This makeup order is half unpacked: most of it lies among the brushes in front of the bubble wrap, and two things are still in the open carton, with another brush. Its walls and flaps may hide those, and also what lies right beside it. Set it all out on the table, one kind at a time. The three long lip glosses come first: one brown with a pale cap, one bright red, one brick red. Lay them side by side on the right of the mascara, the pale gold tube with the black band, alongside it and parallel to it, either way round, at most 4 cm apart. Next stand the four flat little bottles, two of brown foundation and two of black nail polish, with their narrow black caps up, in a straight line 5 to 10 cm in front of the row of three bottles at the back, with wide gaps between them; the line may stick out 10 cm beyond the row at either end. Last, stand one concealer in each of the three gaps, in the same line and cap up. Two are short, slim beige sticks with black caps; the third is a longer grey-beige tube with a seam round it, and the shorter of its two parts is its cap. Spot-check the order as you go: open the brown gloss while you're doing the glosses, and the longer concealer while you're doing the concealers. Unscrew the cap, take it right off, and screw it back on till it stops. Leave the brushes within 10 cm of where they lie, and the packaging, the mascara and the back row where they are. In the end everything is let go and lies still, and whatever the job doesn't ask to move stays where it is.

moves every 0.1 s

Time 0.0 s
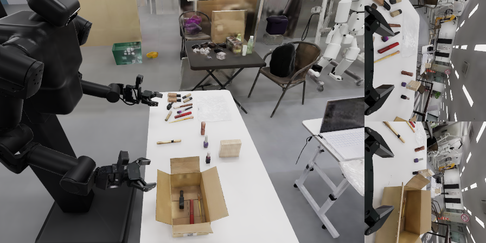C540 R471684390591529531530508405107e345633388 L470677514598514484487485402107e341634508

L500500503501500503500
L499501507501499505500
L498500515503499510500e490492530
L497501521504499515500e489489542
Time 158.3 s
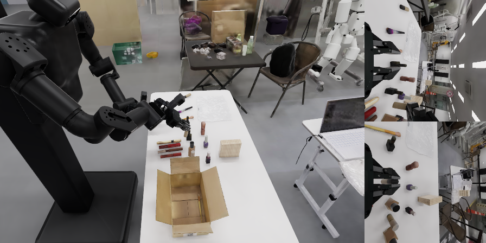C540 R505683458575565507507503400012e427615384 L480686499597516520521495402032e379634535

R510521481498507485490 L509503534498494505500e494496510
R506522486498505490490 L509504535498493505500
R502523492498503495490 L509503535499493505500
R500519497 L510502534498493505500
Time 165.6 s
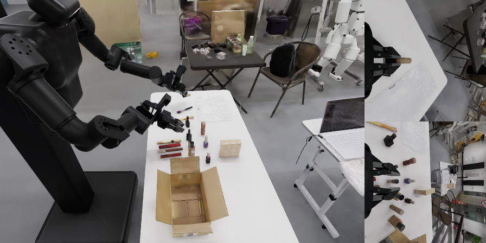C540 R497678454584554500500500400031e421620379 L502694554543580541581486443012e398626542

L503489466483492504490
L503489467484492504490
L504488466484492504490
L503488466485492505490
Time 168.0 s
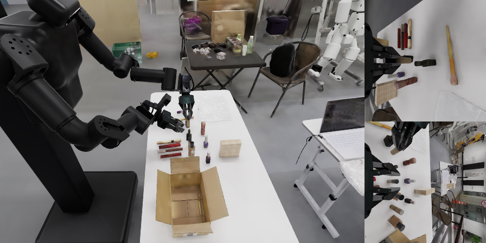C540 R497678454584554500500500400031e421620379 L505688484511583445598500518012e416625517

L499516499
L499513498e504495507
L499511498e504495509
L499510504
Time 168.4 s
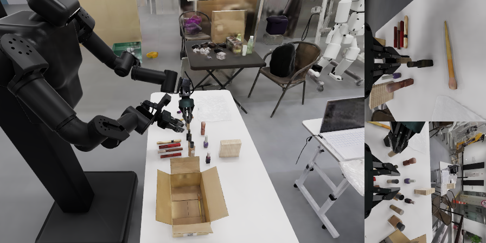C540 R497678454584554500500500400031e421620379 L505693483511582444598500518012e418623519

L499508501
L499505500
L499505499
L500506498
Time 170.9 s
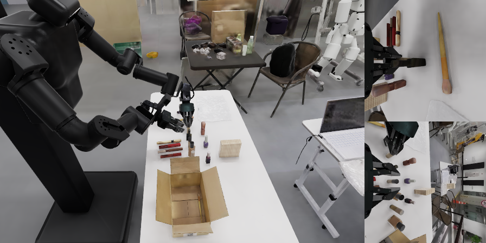C540 R497678454584554500500500400031e421620379 L505701484511583445598500518012e422620518

hold
hold
hold
L499501499500500500520
L499501499500500500520
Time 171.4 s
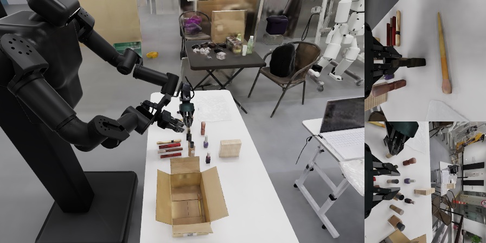C540 R497678454584554500500500400031e421620379 L505701484510583445598500518020e422620518

L500500500500500500517
L500500500500500500505
hold
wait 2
L500495502
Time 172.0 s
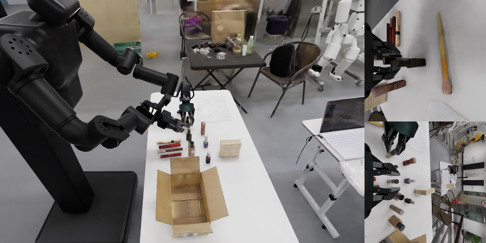C540 R497678454584554500500500400031e421620379 L505700483510583445598500518031e422620519

L499490504
L499482509
L498477511
L499470512
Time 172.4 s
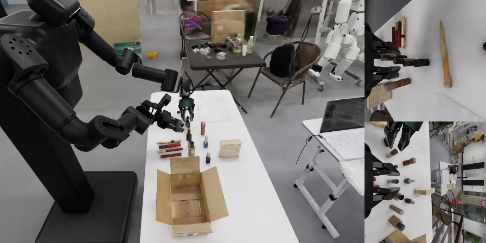C540 R497678454584554500500500400031e421620379 L504692486510583445598500518031e419622523

L498465512
L500465511
L500467509e496496519
L500468508e497494519
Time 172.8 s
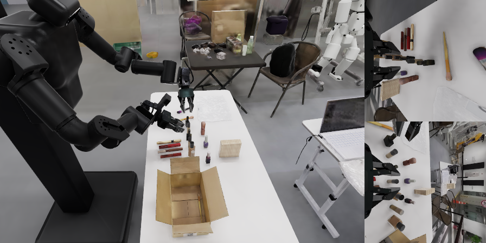C540 R497678454584554500500500400031e421620379 L504679490510582444598500519031e416622530

L499470508
L500477505
L501484503
L501492502
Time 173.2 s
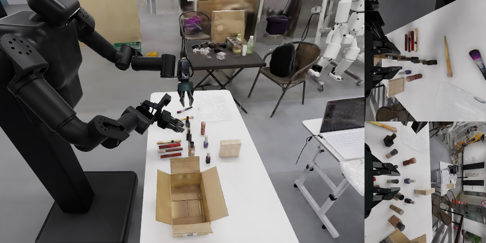C540 R497678454584554500500500400031e421620379 L503671491510583445598500518031e416620533

L501496502
L500498502
hold
hold
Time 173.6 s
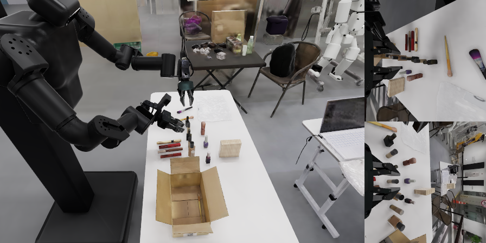C540 R497678454584554500500500400031e421620379 L503670491510583445598500518031e416620533

hold
hold
hold
hold
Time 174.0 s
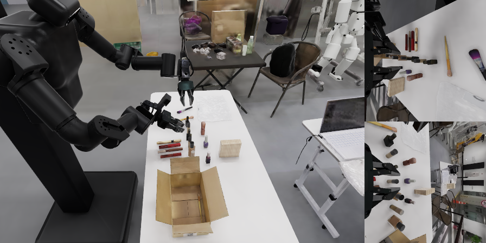C540 R497678454584554500500500400031e421620379 L504670492510583445598500518031e416620533

hold
hold
hold
hold
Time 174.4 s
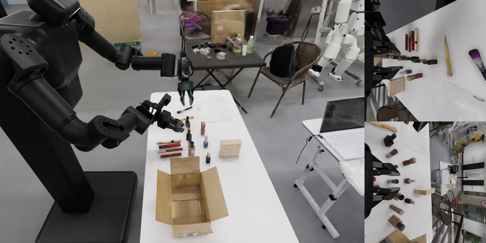C540 R497678454584554500500500400031e421620379 L504670492510583445598500518031e416620533

hold
hold
hold
hold
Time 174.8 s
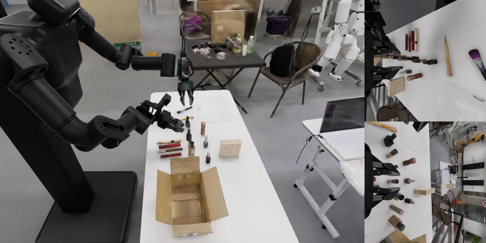C540 R497678454584554500500500400031e421620379 L504670492510583445598500518031e416620533

done
